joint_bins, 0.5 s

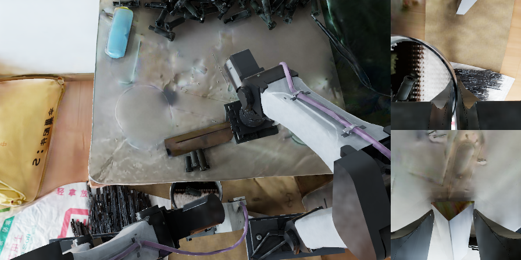R joints 18 99 57 -49 3 99, 263 -119 21, 0 -6 -100, -99 -16 1, 51. L joints -73 88 21 9 9 8, 51 -23 -40, -1 -54 -84, -99 -8 6, 5. Camera 102 -4 704, 24 -2 -97, -10 -100 0

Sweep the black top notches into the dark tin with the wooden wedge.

132 118 116 129 129 131 28 128 128 128 128 128 128 0
